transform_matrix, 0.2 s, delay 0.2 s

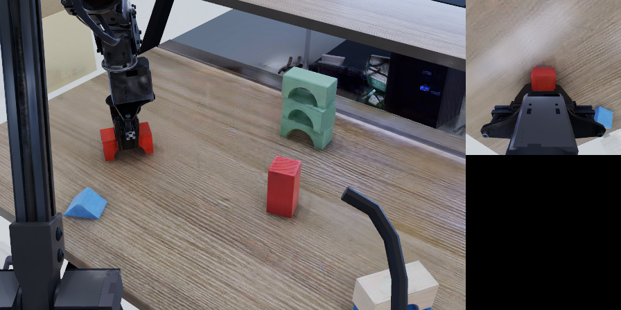R 280 211 25, 1 -1 -100, -61 -79 0, 29. Camera -131 -243 426, 66 47 -59, 58 -82 0
matrix: 0.794 -0.608 0.006 0.280 -0.608 -0.794 -0.009 0.211 0.010 0.003 -1.000 0.025; gripper: 0.029

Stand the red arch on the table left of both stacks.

matrix: 0.794 -0.608 0.004 0.278 -0.608 -0.794 -0.009 0.212 0.009 0.005 -1.000 0.022; gripper: 0.048
